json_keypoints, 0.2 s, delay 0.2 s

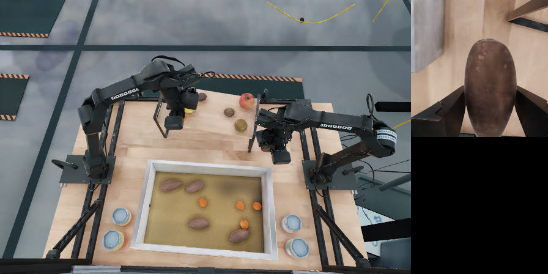R 79 -251 132, 0 3 -100, 100 8 1, 39. L 158 106 217, -5 -20 -98, 100 -6 -4, 25. Camera -321 7 1013, 45 1 -89, 2 -100 0
{"right": {"points": [78.1, -254.3, 251.8, 49.5, -253.2, 131.6, 107.8, -248.4, 132.0]}, "left": {"points": [164.1, 130.0, 334.6, 179.9, 104.5, 216.3, 135.5, 107.0, 218.3]}}

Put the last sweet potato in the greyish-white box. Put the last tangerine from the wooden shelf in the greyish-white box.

{"right": {"points": [-13.0, -192.7, 267.2, -27.0, -187.2, 145.3, 24.3, -192.2, 150.2]}, "left": {"points": [41.1, 108.5, 296.1, 57.4, 92.2, 176.9, 20.1, 95.4, 177.2]}}
